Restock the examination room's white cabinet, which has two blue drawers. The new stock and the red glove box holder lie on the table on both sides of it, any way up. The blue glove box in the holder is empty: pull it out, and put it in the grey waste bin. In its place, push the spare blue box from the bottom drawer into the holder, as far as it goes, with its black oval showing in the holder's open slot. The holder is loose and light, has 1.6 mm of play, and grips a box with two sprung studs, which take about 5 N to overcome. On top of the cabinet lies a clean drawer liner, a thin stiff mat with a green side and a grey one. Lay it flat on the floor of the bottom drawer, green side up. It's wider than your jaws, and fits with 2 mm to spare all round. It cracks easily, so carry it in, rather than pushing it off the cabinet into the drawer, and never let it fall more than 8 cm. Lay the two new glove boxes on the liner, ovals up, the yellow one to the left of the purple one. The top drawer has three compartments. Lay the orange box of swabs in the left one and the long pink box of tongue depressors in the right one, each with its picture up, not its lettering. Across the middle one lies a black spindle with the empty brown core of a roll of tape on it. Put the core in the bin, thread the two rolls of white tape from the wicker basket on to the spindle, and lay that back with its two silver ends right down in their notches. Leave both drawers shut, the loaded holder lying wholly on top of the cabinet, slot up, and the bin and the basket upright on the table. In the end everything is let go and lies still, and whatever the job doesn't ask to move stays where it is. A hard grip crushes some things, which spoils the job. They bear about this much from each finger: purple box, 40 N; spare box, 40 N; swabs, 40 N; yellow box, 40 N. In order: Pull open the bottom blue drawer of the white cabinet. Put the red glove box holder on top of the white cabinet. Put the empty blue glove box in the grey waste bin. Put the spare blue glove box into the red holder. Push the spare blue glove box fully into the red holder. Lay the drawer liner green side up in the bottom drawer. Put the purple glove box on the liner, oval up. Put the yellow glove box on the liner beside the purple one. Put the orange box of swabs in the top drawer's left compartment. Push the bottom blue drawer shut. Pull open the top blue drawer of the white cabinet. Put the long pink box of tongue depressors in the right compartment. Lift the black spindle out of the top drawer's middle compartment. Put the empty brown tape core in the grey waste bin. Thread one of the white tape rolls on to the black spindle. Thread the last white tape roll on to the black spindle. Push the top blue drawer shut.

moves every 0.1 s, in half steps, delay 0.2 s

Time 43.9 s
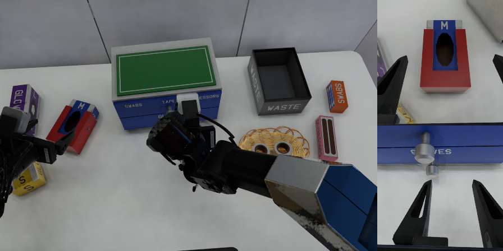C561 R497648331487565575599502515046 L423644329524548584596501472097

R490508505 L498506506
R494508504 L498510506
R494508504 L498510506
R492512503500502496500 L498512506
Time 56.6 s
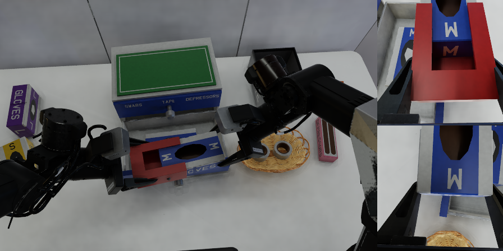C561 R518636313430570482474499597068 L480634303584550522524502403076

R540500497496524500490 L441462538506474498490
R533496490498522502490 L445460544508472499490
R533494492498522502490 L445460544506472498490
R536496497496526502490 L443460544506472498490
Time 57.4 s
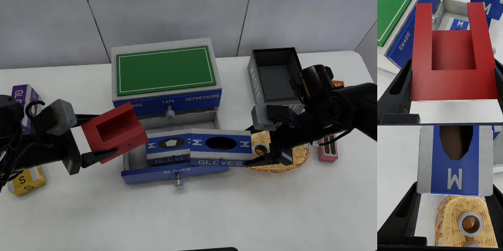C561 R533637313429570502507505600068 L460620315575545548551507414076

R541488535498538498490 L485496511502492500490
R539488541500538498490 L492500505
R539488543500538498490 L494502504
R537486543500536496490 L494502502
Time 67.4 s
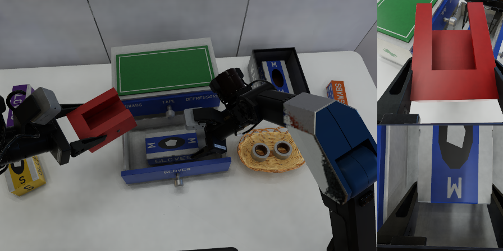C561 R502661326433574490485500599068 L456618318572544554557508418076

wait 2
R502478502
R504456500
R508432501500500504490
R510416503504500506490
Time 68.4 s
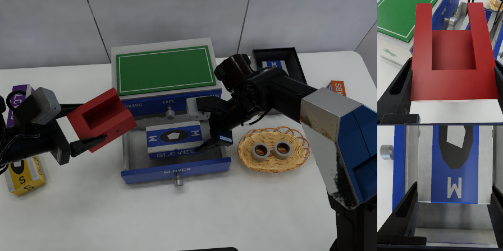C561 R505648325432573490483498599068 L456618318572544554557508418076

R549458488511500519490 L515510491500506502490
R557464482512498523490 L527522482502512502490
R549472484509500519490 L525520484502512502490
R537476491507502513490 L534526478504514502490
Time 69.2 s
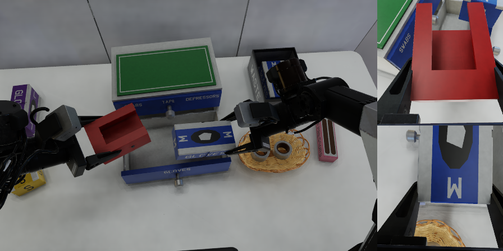C561 R522639321420560495482484597068 L466626312578545545544512411076

R498490498 L529522482504512502490
R498490498 L523518486504510502490
R498492498 L519516487502510502490
R498492498 L513508493500506500490
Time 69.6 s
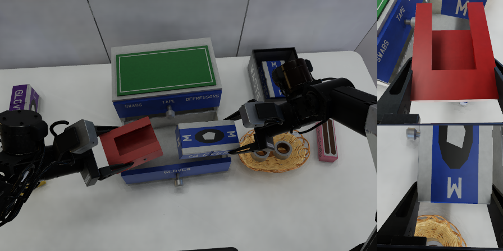C561 R522639321420559495483484597068 L471630309580545540538514408076

R500492498 L510504495502504500490
R500496498 L511506493
L513508493502506500490
L513510491500506502490
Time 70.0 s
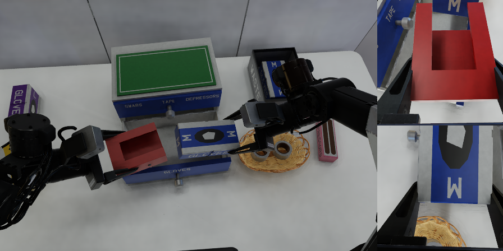C561 R522638320419558495483484597068 L473631308581545538535515408076

L513508493500506502490
L510504495
L504502496
hold
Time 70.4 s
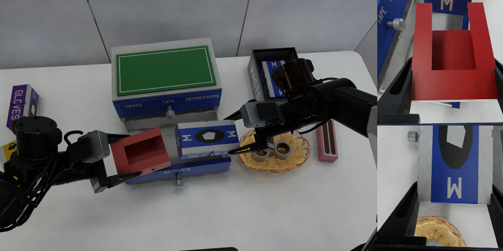C561 R522638320419558495483484597068 L474633306581546536533515407076

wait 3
R492502501498498506490
R484506503495496510490
R478510498496496506490
R474512494
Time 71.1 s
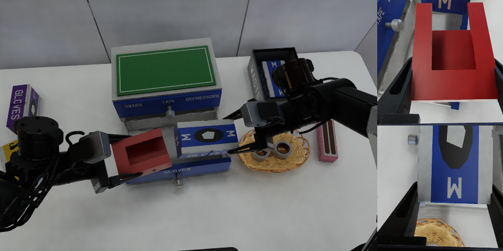C561 R521638321416555494483484597068 L475633306582546535532515407076

R475510488
R481510487
R493514485
R499516486
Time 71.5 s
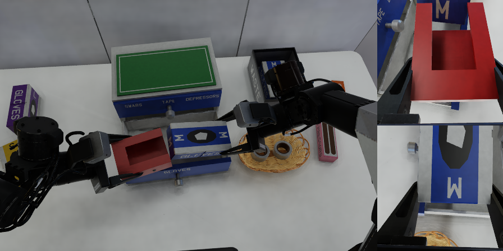C561 R517640319416554493482485597068 L475633306582546535532515407076

R498506494503498492490
R496496500503494486490
R492484505505492482490
R489482507505490480490
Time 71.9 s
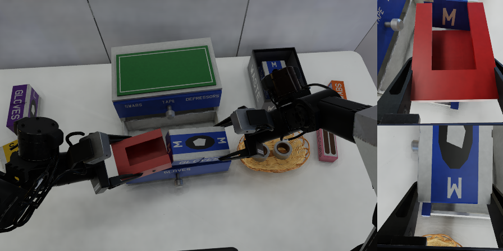C561 R517640318419558492480485597068 L475633306581546535532515406076

R487480507505490480490
R487482507505490480490
R487482507505490480490
R487484507503490480490
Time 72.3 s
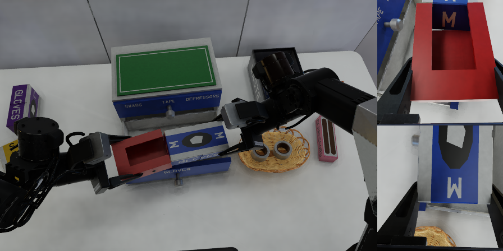C561 R516637319428569490472485595068 L475633306581546535532515406076

R484490505503494488490
R482496501
R484500497
R490502499
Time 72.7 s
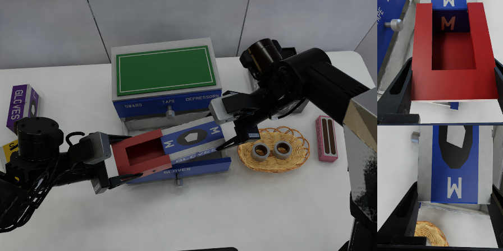C561 R513634320434574488467486593068 L475633306581546535532515406076

R496502500
hold
hold
hold
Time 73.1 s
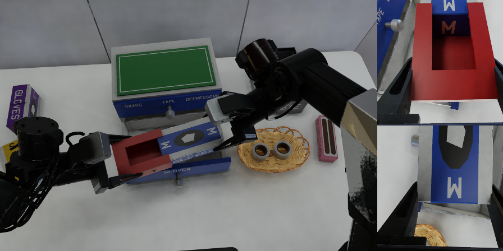C561 R512634320435575489467486593068 L475633306582546535532515407076

hold
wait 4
R488500497 L512500505
R478500494 L521500508
R473500492 L527498508
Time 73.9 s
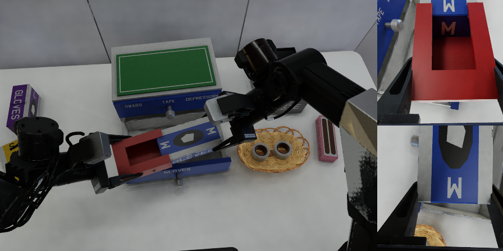C561 R511634319435575488467486594068 L476633307581546536532516407076

R475502492 L527500508
R473500490 L529498508
R467498486 L534494507504504498490
R461494481498494506490 L534490503504506496490
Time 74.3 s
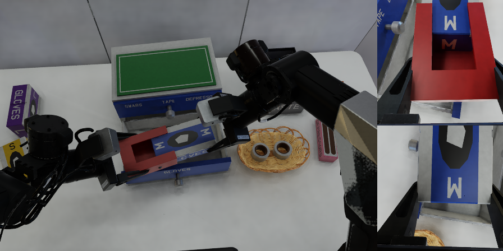C561 R510635320438578492469486594068 L478634309579548537535515407076

R456490477497492510490 L534488503504506494490
R448486474497490512490 L538484503506508494490
R444482474497490514490 L542482503506508494490
R442482472497488516490 L540480503506508494490
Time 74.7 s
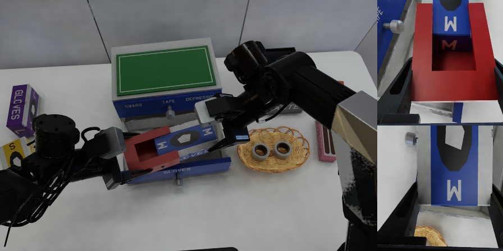C561 R510637321441581493471487595068 L479636309578549538536515408076

R438478465497486518490 L540478501507510492490
R433476463497486520490 L544476501507510490490
R433474463497486520490 L544474501507510490490
R433472463498484522490 L542472499507510490490
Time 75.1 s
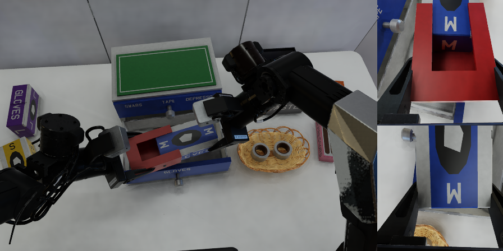C561 R511638321443582494473488595068 L480636310577551538536514408076

R433472461498482522490 L540472499509510491490
R433472461498482522490 L538472499509512491490
R433470461498482524490 L538470499509512489490
R433470461496482524490 L538470499509512489490
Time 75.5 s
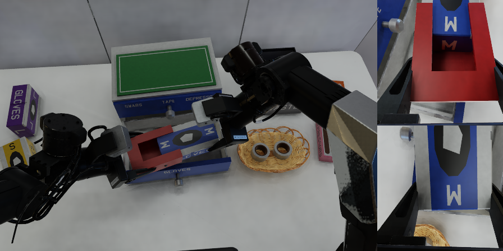C561 R510638321443582494473488596068 L480637310577551538536514408076

R433470461496482524490 L538470499509512489490
R433470461498482522490 L538470499509510489490
R481490487502494504490 L514492499
R498496498 L504496500
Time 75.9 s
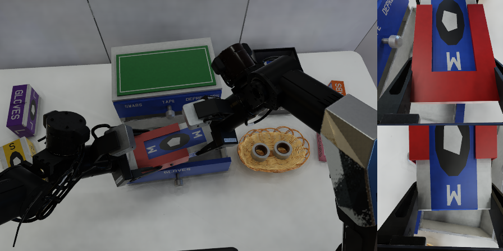C561 R501635316436576489468487594068 L485633310581546536533516407076

L502496500
hold
hold
R498498498500498502514
R498498498500498502509
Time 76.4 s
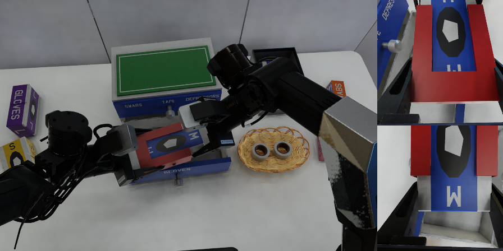C561 R501634316436576488467486593069 L486633310581546536533516407076

R502502502500502500505
hold
hold
hold
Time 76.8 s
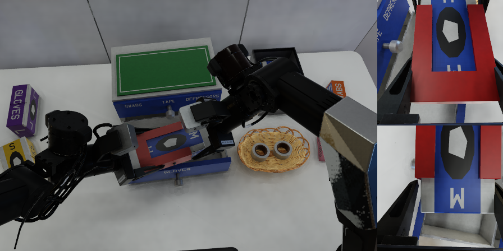C561 R501634316435575488467486593077 L486633310581545537533516407076

R508500505
R516500507
R519502509
R518502507498504496479 L498502502
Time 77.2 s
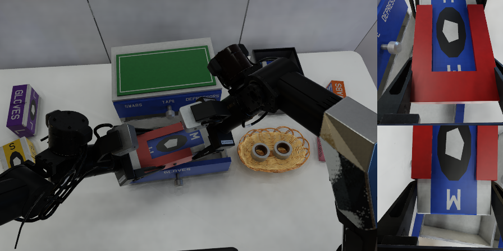C561 R501634316435575488465485593077 L486633310582545536532516407076

R516504507498504496479 L496504502
R512506505498504496486 L496504502
R512506505498504496486 L496504502
R512506505498504496486 L496504502
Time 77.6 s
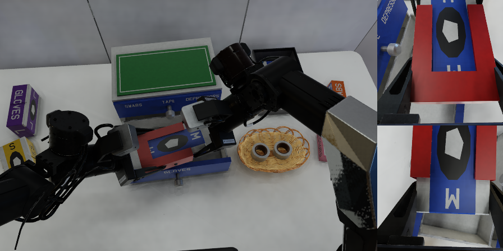C561 R501633316434574488466485593071 L486632310582545535532516407076

R512506505 L496504500
R512504505
R506504502
R500504502
R494504500
R490504497
R492502497
R494502498
R494502498
R496500498
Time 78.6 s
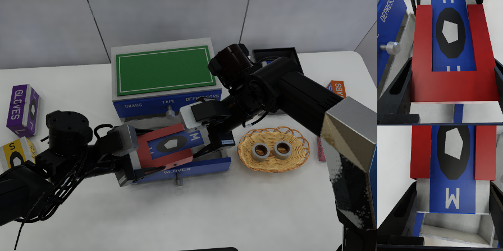C561 R501634316435575488466485593070 L486633310582545535532515406076

R496500500
R496502500
R496502498
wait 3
R500498500500500500514
R500498500500500500510
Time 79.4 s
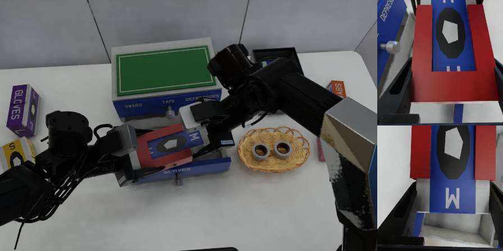C561 R501634316435575488466486593070 L486633310582545535532515407076

R500500500502496500505
hold
hold
hold
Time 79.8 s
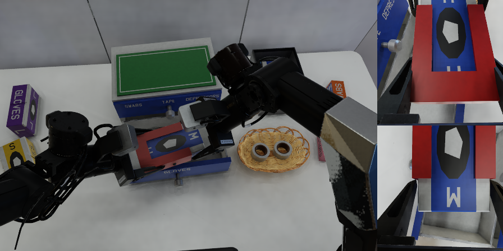C561 R501634316435575489467485593080 L486633310581546536533515407076

R520500505
R537498511
R533498513
R529498510
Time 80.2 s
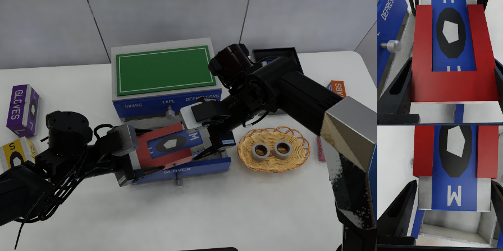C561 R504634317436575488465485593080 L486633310581546536533515407076

R527498508
R528496506
R520496505
R510496503500502502480
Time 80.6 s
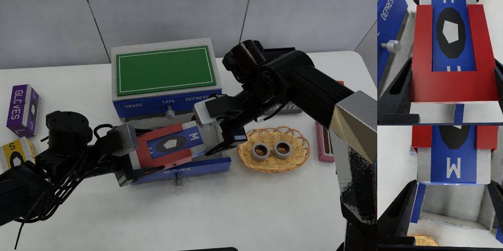C561 R509634319436576488466486593080 L486633310581546536533515407076

R502498500500500502480
R502498498500500500489
hold
hold
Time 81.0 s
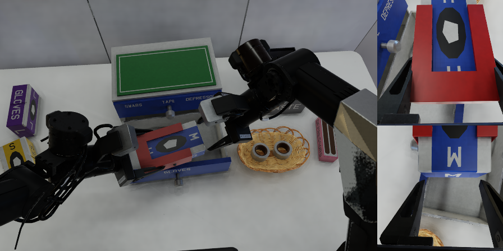C561 R510634319435575488466486593060 L486633310581546536533515407076

hold
hold
R500500500500500500480
R500500500500500500480
R500500500500500500489
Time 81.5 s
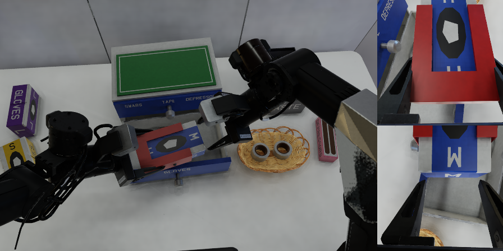C561 R510634319435575488466486593045 L486633310581545536533515407076

hold
hold
hold
hold
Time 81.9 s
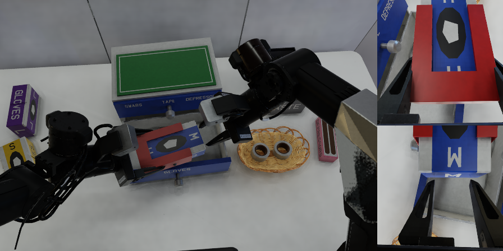C561 R510634319435575488466486593040 L486633310581545536533515407076

R496500500
R490500497
R486500495
R484502495
R484502495
R484502495
R486500495
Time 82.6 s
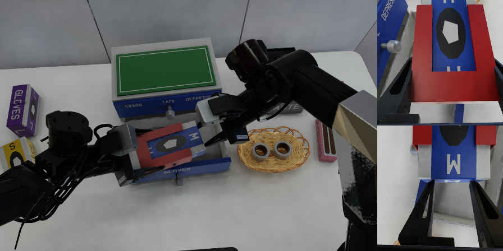C561 R508634319435575489467486593040 L486633310581545536533515407076

R492500495
R496502498
R496502498
R496500498
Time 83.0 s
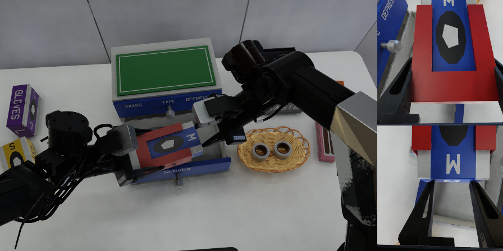C561 R507634318435576489467486593040 L486633310581546536533515407076

R496500498
R496500498
R496500496
R498500496
R498500498
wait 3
R513492509500504502460 L474500502498492502490
R530484522500506502460 L448500504498482502490
R521484542502522504476 L427500507496476502490
R502484558503536508500 L421500506494474502490
R492488558505536508500 L421500506494474502490
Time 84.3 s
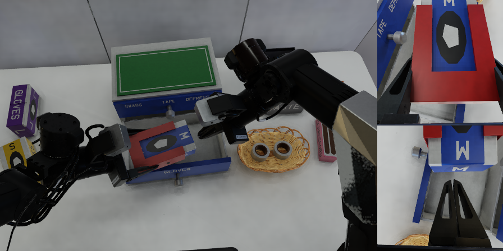C561 R508631322431572494476486596000 L477633311577547543542515410076

R488488555505538508500 L423502504496474502490
R488488555503538508500 L428502503496474502490
R488490553503536508500 L432502501494476502490
R488490557505538508500 L436502501494478502490
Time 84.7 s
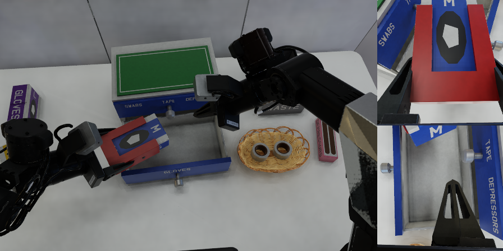C561 R503628333427567513502484599000 L463633312569549554555513418076

R488490557503538508500 L440502504494480502490
R490490557503538510500 L442504502496480502490
R492492560503538510500 L446504502496480502490
R494500560499538508500 L448504500494482502490
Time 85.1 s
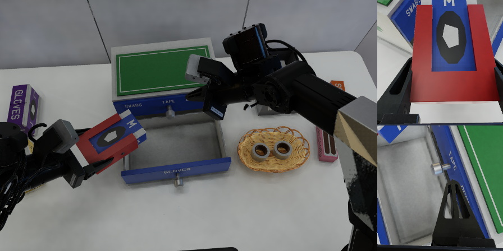C561 R499625342427561530526484595000 L454633313562550560564512424076

R493502562499538508500 L448506500494482502490
R493500564501536510500 L452502502496484502490
R493498564501536512500 L458502501498486502490
R495500566499538512500 L460502501496486502490
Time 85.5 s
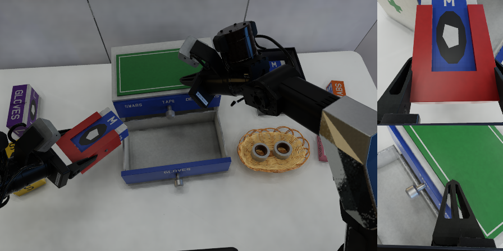C561 R496625353433555549553489584000 L444633314554552566573511432076

R497502568499538512500 L460504499496486502490
R497504572499538512500 L460504501496486500490
R496504574499538510500 L462504501496488500490
R497510570500528506500 L470504498496490502490
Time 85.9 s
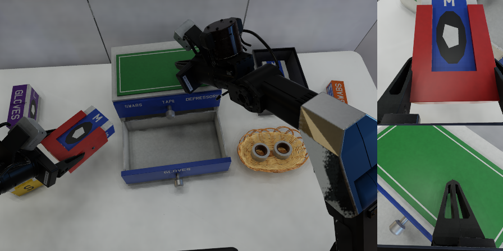C561 R494624364441551563571496570000 L438633314549553569577510438076

R500514558500518504500 L478504498498492500490
R506516553500514502500 L484502499498494500490
R511512545500514502500 L486504499
R513508535500512502500 L488504497
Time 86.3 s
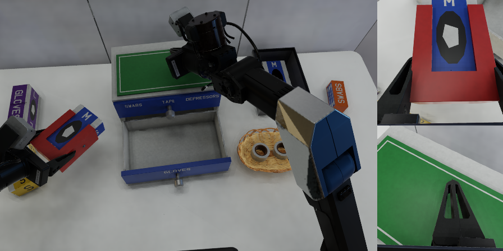C561 R490626374447548569579500561000 L433633314545554571580510441076

R514508529500508500500 L488504497498496500490
R516506529500506498500 L488504497496494500490
R516508529500506498500 L488504497496494500490
R516510527500508498500 L488504499
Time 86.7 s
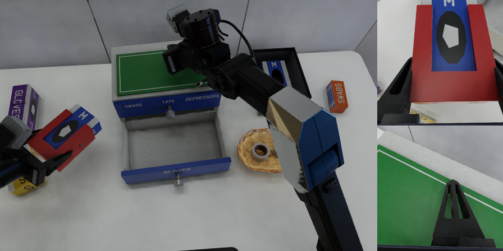C561 R489627378448548570580501559000 L432633314544554571581510442076

R516510527500506498500 L488504499
R516508527500506498500 L488506497498496500490
R518506523500506500500 L492506497
R519504517 L494506498
